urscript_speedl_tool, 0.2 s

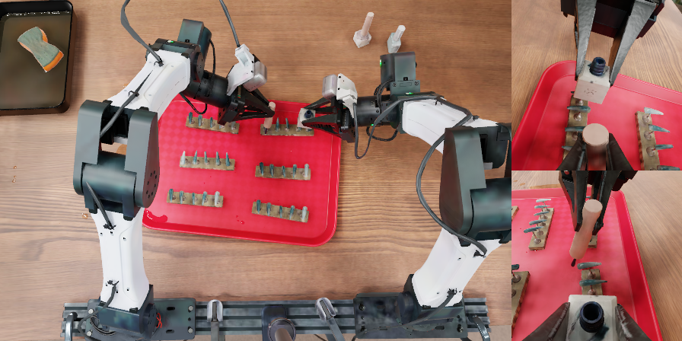R 106 807 358, -91 39 11, 15 6 99, 28. L 19 790 364, 89 43 -16, -2 -32 -95, 13. Camera 891, 0 96 29, 100 0 0

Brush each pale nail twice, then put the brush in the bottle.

speedl(in_tool([0.000, 0.000, 0.000, 0.00, 0.00, 0.00]), a=5) # right
rq_move(255) # right
speedl(in_tool([-0.003, -0.028, -0.026, 0.10, 0.04, 0.02]), a=5) # left
rq_move(255) # left
